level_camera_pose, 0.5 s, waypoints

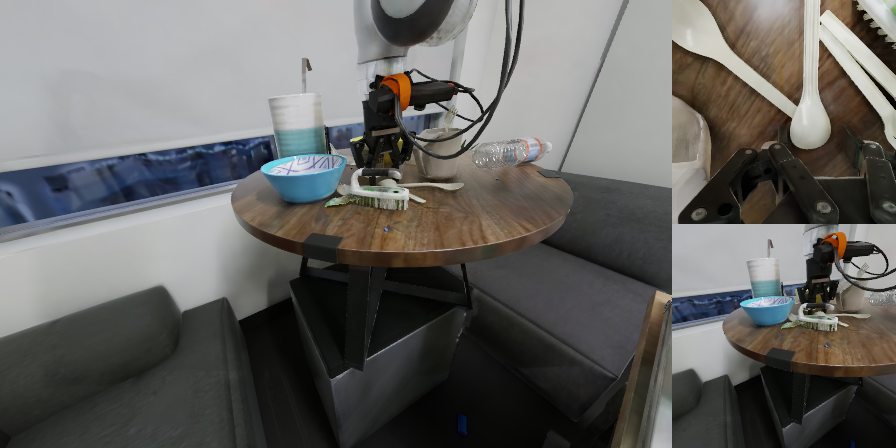R 97 156 485, 6 100 2, -95 6 -30, 52. Camera 168, -3 47 88, 100 7 0
R524539371506600502405506470052

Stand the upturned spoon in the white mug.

R525540371502600500405502470006
